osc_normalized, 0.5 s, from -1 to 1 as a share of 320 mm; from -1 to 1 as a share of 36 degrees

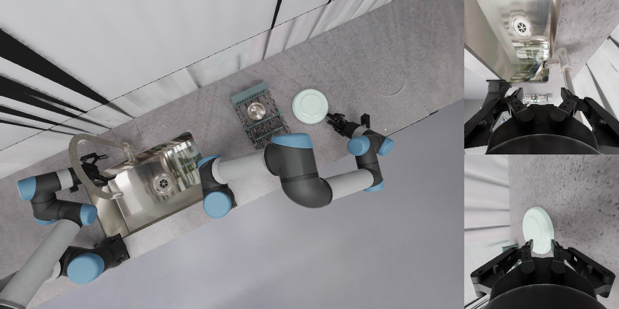R 124 -972 299, 72 20 -66, -64 -17 -75, 42. L 349 51 424, -1 -71 -70, 100 -1 0, 85. Camera 83 -416 1422, 8 -3 -100, -43 -90 -1

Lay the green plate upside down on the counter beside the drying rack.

[-0.027, -0.006, 0.109, 0.006, 0.003, -0.003, -1.00, 0.000, 0.000, 0.000, 0.000, 0.000, 0.000, -1.00]
